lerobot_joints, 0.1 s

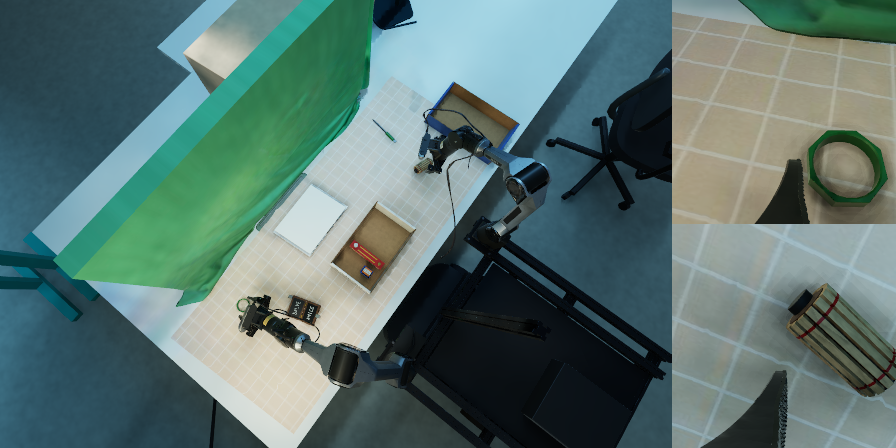R joints -18 103 -66 8 51 -48, 343 -384 66, 14 6 -99, 43 -90 1, 85. L joints 18 123 -73 29 -14 -25, 526 483 43, 79 22 -57, 27 -96 0, 65. Camera 319 238 1218, 13 -16 -98, -78 -63 0
{"right_j1.pos": -17.6, "right_j2.pos": 102.9, "right_j3.pos": -65.9, "right_j4.pos": 7.8, "right_j5.pos": 50.9, "right_j6.pos": -47.9, "right_grip.pos": 85, "left_j1.pos": 18.5, "left_j2.pos": 122.6, "left_j3.pos": -72.7, "left_j4.pos": 28.6, "left_j5.pos": -13.6, "left_j6.pos": -24.8, "left_grip.pos": 65}

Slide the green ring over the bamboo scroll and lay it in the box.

{"right_j1.pos": -20.5, "right_j2.pos": 105.5, "right_j3.pos": -69.2, "right_j4.pos": 11.6, "right_j5.pos": 55.5, "right_j6.pos": -65.0, "right_grip.pos": 75, "left_j1.pos": 18.5, "left_j2.pos": 122.6, "left_j3.pos": -72.7, "left_j4.pos": 28.6, "left_j5.pos": -13.6, "left_j6.pos": -24.8, "left_grip.pos": 66}
